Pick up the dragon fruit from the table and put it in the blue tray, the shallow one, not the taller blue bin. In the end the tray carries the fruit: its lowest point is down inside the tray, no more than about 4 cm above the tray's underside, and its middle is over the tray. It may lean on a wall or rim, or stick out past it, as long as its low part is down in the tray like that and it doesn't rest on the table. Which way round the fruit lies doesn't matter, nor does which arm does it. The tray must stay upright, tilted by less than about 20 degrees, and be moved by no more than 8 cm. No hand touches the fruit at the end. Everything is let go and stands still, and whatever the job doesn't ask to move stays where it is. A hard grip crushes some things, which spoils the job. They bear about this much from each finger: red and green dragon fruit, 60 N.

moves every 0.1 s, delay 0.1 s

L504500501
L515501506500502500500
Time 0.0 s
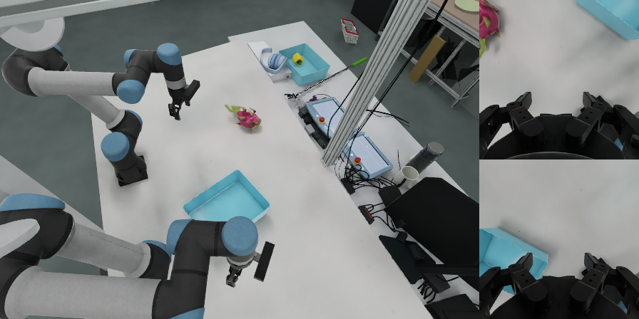C556 R502707293500600501463501407085 L441707450498600501463500407085

L532504513500505500500
L548508522500508500500
L561515531499509500500
L569524542499510500500
L573534552499511500500
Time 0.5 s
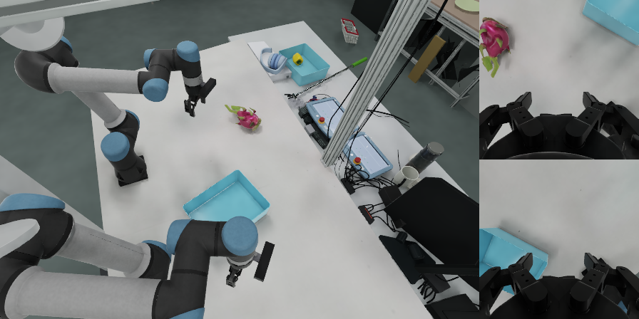C556 R502707293500600501463501407085 L460710458499600500455500411085

L573545562500512500500
L568554569500513500500
L560563574500512500500
L549567574500512500500
L538567571500510500500
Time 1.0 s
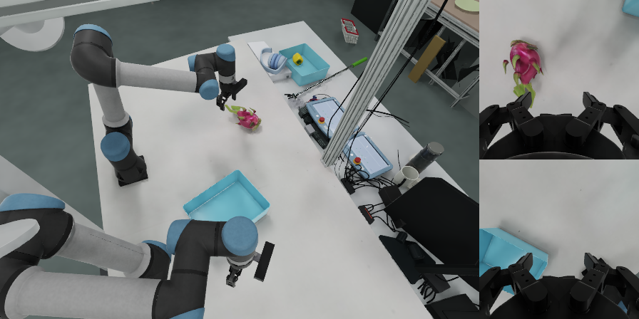C556 R502707293500600501463501407085 L491732488500600500439500421085

L526561561500509500500
L516550548500506500500
L508533530500504500500
L502516513
L500505503
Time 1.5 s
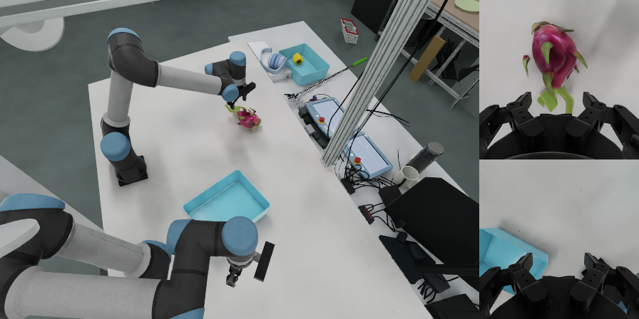C556 R502707293500600501463501407085 L502754510501600501430501428085

L499502500
L499502500
L498503500
L498503500
L498502500
L498502500
L499502500
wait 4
L500506500
L500512501
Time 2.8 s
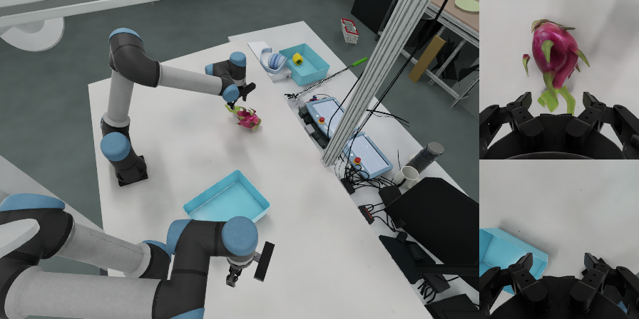C556 R502707293500600501463501407085 L502755510500600501430501428085

L500516501499500501500
L500517502
L500511501
L501511501
L501512500
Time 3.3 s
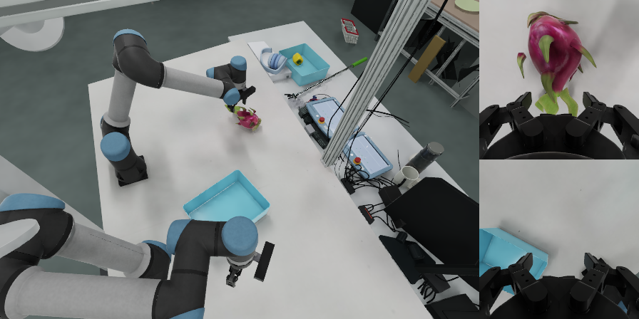C556 R502707293500600501463501407085 L502761511499600500430499428085

L500517500
L500516500
L500516500
L501513500
L500512500
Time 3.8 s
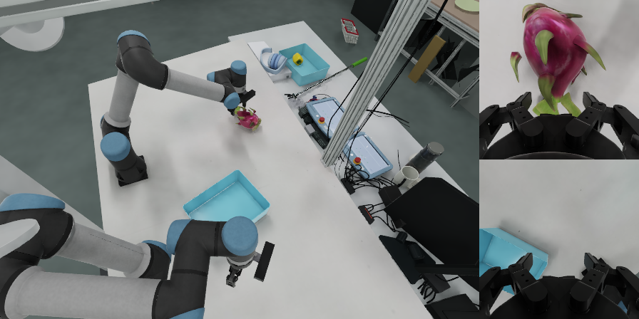C556 R502707293500600501463501407085 L502768511499600500430499428085

L500511500
L500511500
L500510500
L500509499
L500506499
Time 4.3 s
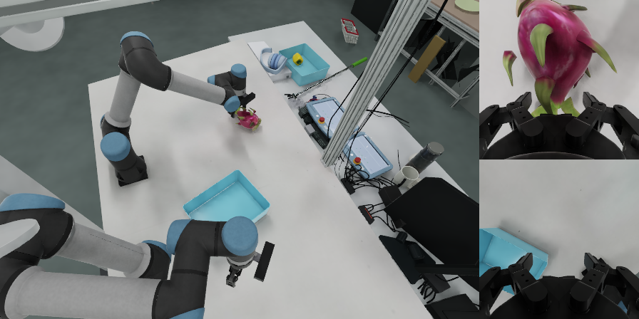C556 R502707293500600501463501407085 L502773511499600500430499428085

L500505499500500500460
L500505500500500500460
L500505500500500500460
L501502500500500500460
L500501499500500500460
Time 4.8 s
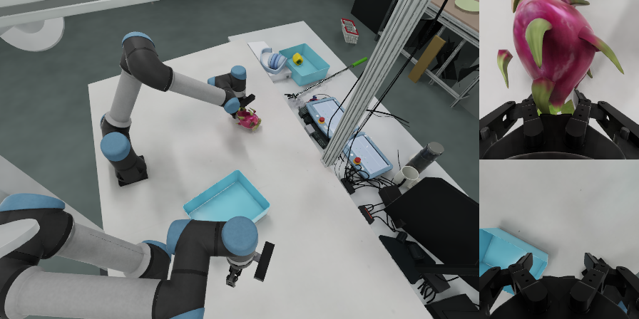C556 R502707293500600501463501407085 L502774511499600500430499428048

L500500499500500500460
L501500499500500500470
L501500500500500500471
L501500500500500500471
L501499500500500499471
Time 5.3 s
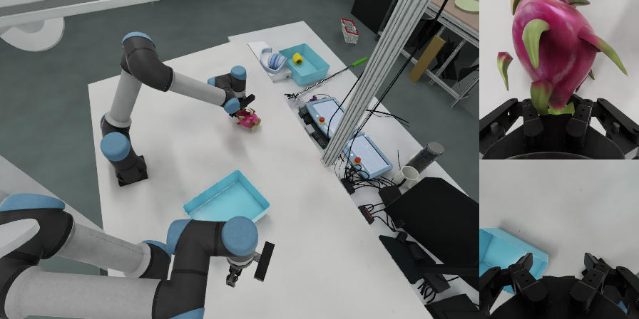C556 R502707293500600501463501407085 L502775511499600500430499428029

L501493500
L501487500
L501482500
L501484500
L501489500
L502493501
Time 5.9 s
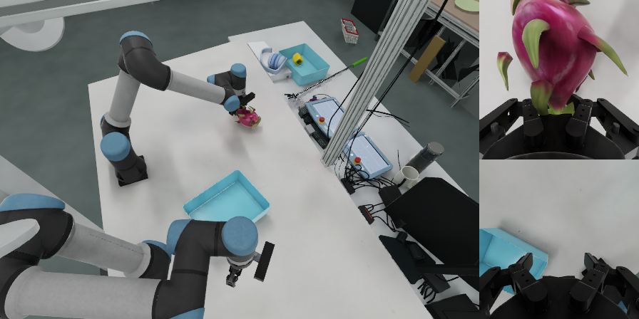C556 R502707293500600501463501407085 L501771511499600499430499428029

L502495501
L502495501
L501496500
L501496500
L501497500
L501498500
hold
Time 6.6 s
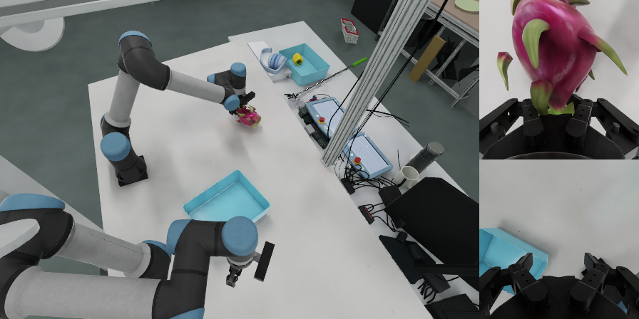C556 R502707293500600501463501407085 L502770511500600499430499428029

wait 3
L504497493500502500490
L513490473500509500490
L526481444500519500490
L535472413500530500490
L537466387500538500490
L532460365500544500490
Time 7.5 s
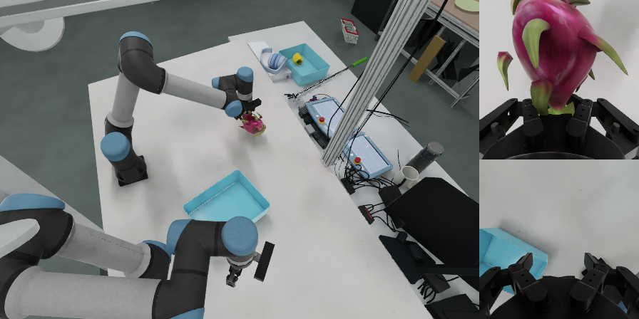C556 R502707293500600501463501407085 L513760483500600500411500455029

L521457352500548500490
L508473403500532501490
L498473401501533501490
L488470389501538501490
L489474402500533500490
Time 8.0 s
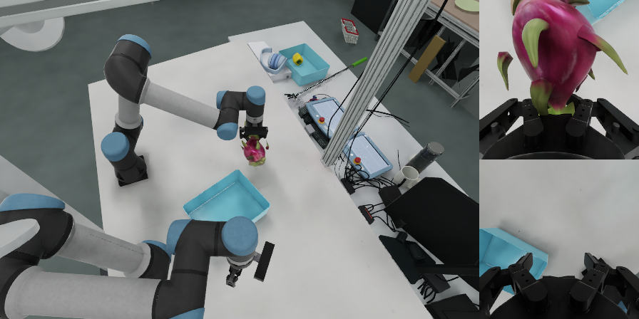C556 R502707293500600501463501407085 L518746435500600500400500507028

L480476410500532500490
L471476408500534500490
L458468384501543500490
L458475408501536501490
L464481433501527501490
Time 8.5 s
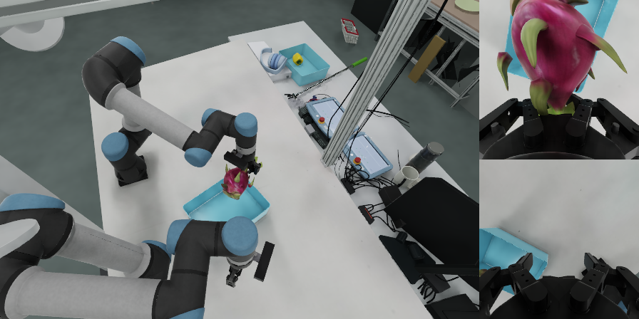C556 R502707293500600501463501407085 L506732388501600500421501561028

L475490460500517501490
L488497483500508500490
L496502497
L499503501
L499503501
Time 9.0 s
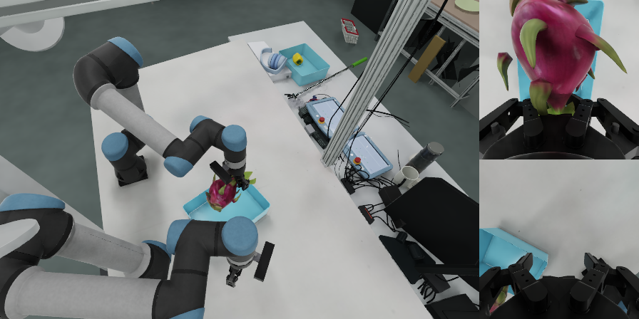C556 R502707293500600501463501407085 L499727373500600500435501576028

L499503501
L499502501
hold
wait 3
L501511498
L503538492500502500490
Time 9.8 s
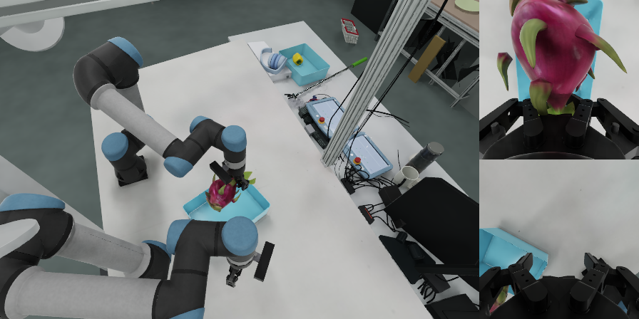C556 R502707293500600501463501407085 L498728374500600500436500576028

L502573487500504500490
L497598485500505500490
L490604489500505501490
L486590494501505501490
L487561498501503501490
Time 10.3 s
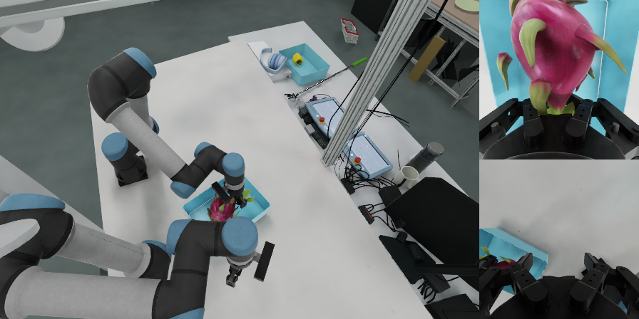C556 R502707293500600501463501407085 L497762369500600500440501580028

L492529500
L497509500
L499503500
L500502500
L500502500
hold
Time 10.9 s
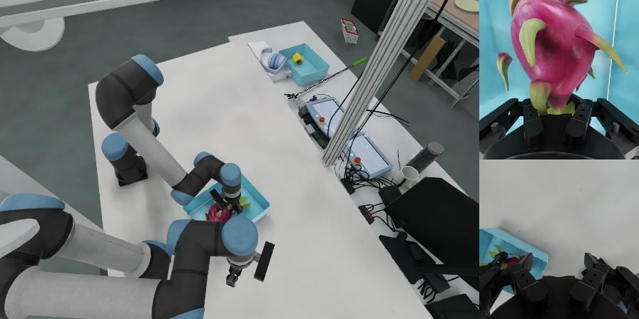C556 R502707293500600501463501407085 L494773368500600500442500581028

hold
hold
L500501500500500500540
L500501500500500500540
L500501500500500500540
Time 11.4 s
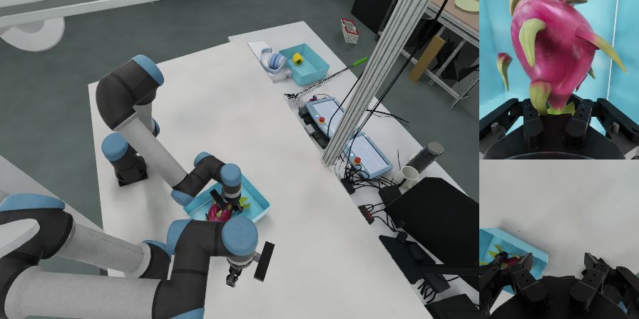C556 R502707293500600501463501407085 L494774368500600500442500581032

L500501500500500500540
L500501500500500500537
L500500500500500500526
L500500500500500500515
hold
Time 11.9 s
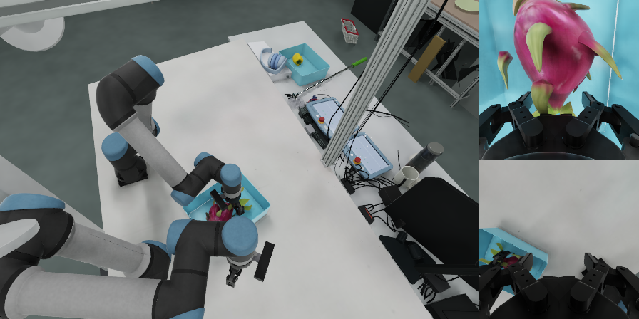C556 R502707293500600501463501407085 L494774368500600500442500581083

hold
hold
L501490499
L504464497
L505431496
L503408498
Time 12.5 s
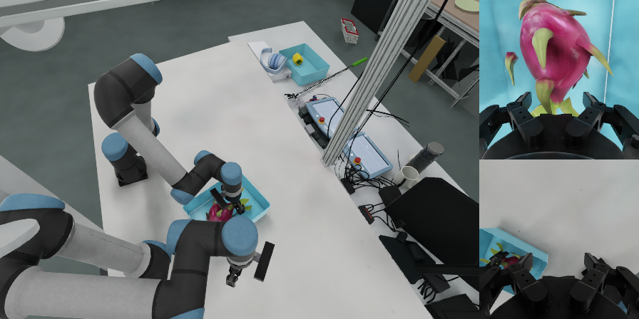C556 R502707293500600501463501407085 L495767368499600501442499581085

L498408501
L496432503
L497466502
L499489500
L500496500
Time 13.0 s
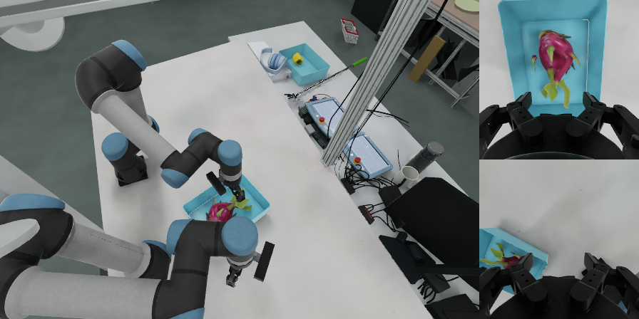C556 R502707293500600501463501407085 L494738368499600501442499581085

L500497500
L500497500
L500498500
hold
hold
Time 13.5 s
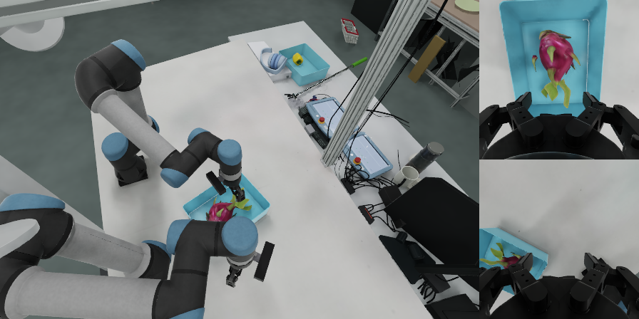C556 R502707293500600501463501407085 L494738368500600500442499581085

hold
hold
hold
hold
hold
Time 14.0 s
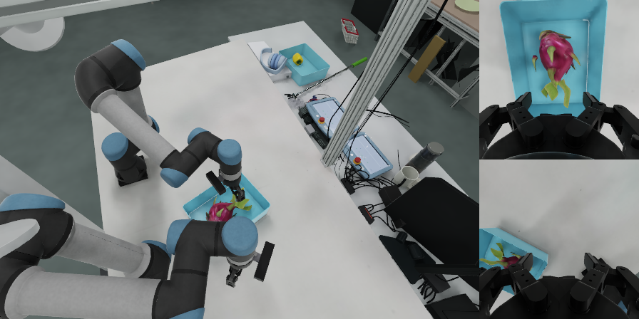C556 R502707293500600501463501407085 L494738368500600500442500581085

hold
hold
hold
hold
hold
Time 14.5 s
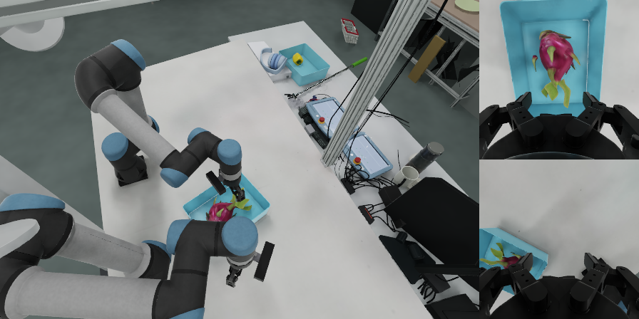C556 R502707293500600501463501407085 L494738368500600500442500581085

hold
hold
hold
hold
hold
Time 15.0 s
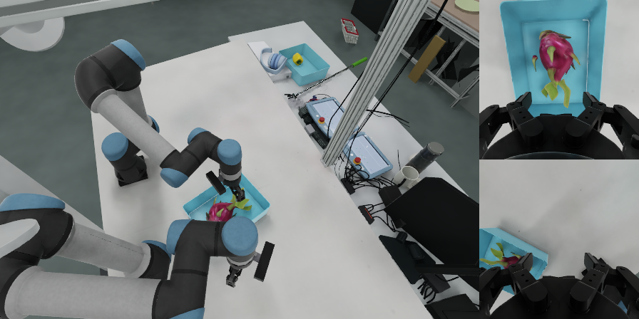C556 R502707293500600501463501407085 L494738368500600500442500581085

done
